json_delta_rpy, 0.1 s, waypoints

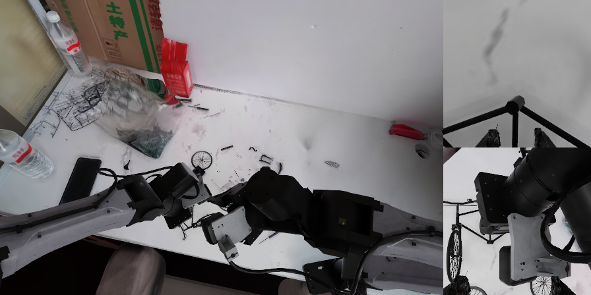R 166 -93 195, 32 65 -68, 80 20 57, 48. L 227 -18 15, 11 -31 -95, -94 -34 0, 22. Camera 40 -53 712, 46 -13 -88, -16 -98 5

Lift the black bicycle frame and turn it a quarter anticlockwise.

{"right": {"position": {"x": 0.5, "y": -0.6, "z": 0.2}, "rotation": {"roll": -0.3, "pitch": 0.2, "yaw": -0.3}, "grip": 0.50}, "left": {"position": {"x": 0.5, "y": 0.8, "z": -0.5}, "rotation": {"roll": 0.4, "pitch": 0.0, "yaw": 0.5}, "grip": 0.00}}
